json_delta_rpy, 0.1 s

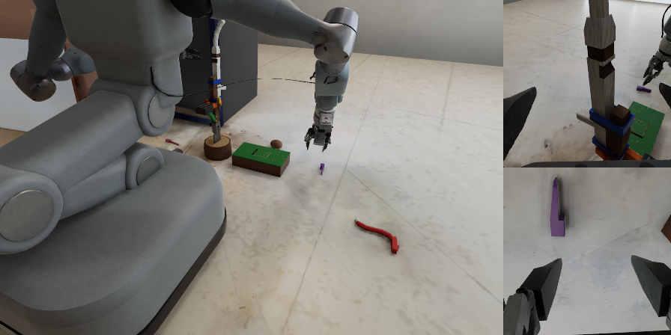R 469 -447 101, 28 12 -95, -27 96 4, 63. L 423 68 454, 54 -79 -28, -82 -57 2, 101. Camera -670 -640 755, 76 33 -56, 40 -92 0

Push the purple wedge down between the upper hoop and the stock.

{"right": {"position": {"x": 0.8, "y": -6.9, "z": -4.4}, "rotation": {"roll": -0.9, "pitch": 0.4, "yaw": -1.2}}}
